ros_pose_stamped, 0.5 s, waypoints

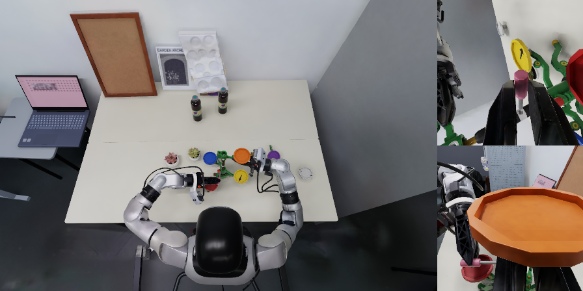R 327 -43 243, 20 98 -1, 98 -20 0, 6. L 263 24 152, 13 -90 -42, 16 44 -88, 10. Camera -9 14 1030, 44 1 -90, 3 -100 1
right_pose: {position: {x: 0.3273, y: -0.0429, z: 0.2428}, orientation: {x: -0.548, y: -0.450, z: -0.546, w: 0.446}}
right_gripper: {position: 0.0060}
left_pose: {position: {x: 0.2631, y: 0.0238, z: 0.1515}, orientation: {x: 0.034, y: 0.843, z: -0.528, w: 0.098}}
left_gripper: {position: 0.0103}

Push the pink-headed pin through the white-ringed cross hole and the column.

right_pose: {position: {x: 0.3263, y: -0.0417, z: 0.2242}, orientation: {x: -0.554, y: -0.448, z: -0.540, w: 0.448}}
right_gripper: {position: 0.0000}
left_pose: {position: {x: 0.2629, y: 0.0237, z: 0.1516}, orientation: {x: 0.034, y: 0.843, z: -0.528, w: 0.098}}
left_gripper: {position: 0.0000}
